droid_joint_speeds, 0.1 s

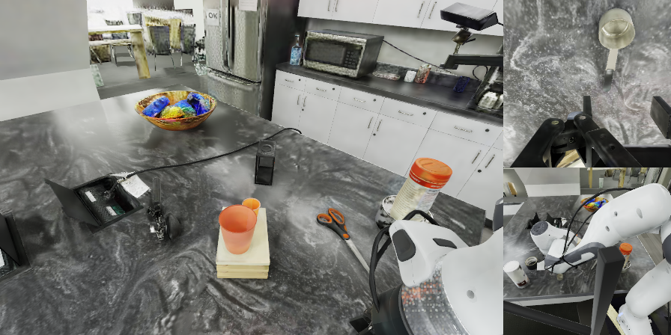R joints 25 -10 29 -137 -15 133 76, 336 373 110, 28 -8 -96, 24 97 -1, 60. Camera 387 567 496, 43 -70 -57, -84 -55 4

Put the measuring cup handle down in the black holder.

[0.06, -0.06, 0.14, -0.13, -0.11, 0.08, 0.36, 0.31]
